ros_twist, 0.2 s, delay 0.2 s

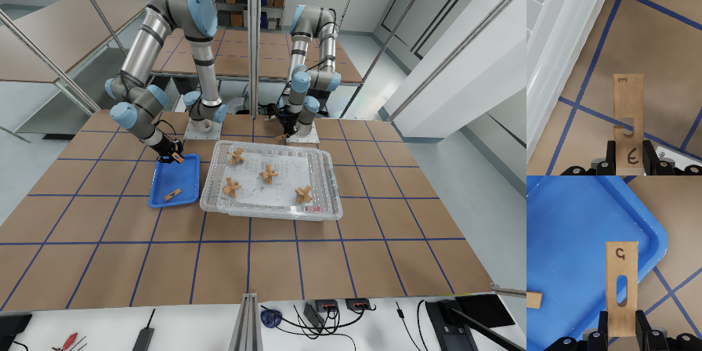R 405 -380 166, -11 15 -98, -79 58 18, 28. L 224 203 185, 0 0 -100, -91 -41 0, 28. Camera 870 7 819, -49 7 -87, 2 100 6

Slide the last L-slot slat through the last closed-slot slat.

right_twist: {linear: {x: 0.080, y: 0.193, z: 0.180}, angular: {x: 0.39, y: 0.50, z: 0.16}}
right_gripper: {position: 0.000}
left_twist: {linear: {x: 0.131, y: -0.173, z: 0.176}, angular: {x: 0.00, y: 0.00, z: 0.43}}
left_gripper: {position: 0.000}
